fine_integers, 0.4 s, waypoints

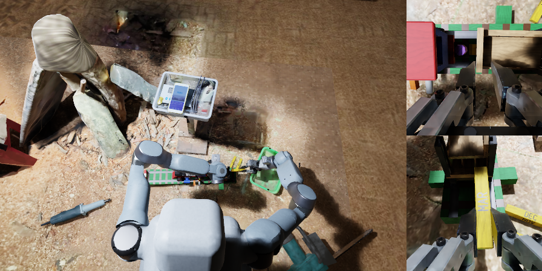R 422 -255 101, -6 74 -67, 100 5 -3, 15. L 386 -85 175, 23 2 -97, 6 -100 0, 17. Camera 25 -30 1568, 40 1 -92, 3 -100 0
42221,-25524,10091,-16795,-17472,-7176,1477,38643,-8526,17454,-31092,-976,-3670,1709

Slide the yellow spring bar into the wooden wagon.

42009,-25410,9686,-16731,-17472,-7075,0,38693,-8780,16699,-30975,-854,-3593,1674
